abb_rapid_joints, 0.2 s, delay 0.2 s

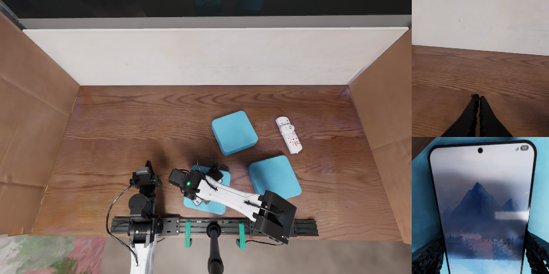R joints 66 108 81 -65 7 112, 160 44 83, 10 -12 -99, -73 -69 1, 75. L joints -1 0 2 -10 -4 -3, 242 270 168, 98 11 -14, 11 -99 2, 0. Camera 65 28 898, 38 1 -93, 0 -100 -1
T_ROB_R: MoveAbsJ [66.4,108.3,80.7,-65.3,7.3,112.4], vmax, fine, tool0;
T_ROB_R: g_MoveTo 75.1;
T_ROB_L: MoveAbsJ [-0.7,0.4,1.7,-9.7,-4.0,-2.9], vmax, fine, tool0;
T_ROB_L: g_MoveTo 0.0;

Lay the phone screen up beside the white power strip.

T_ROB_R: MoveAbsJ [63.7,103.5,85.4,-74.0,7.3,107.2], vmax, fine, tool0;
T_ROB_R: g_MoveTo 34.2;
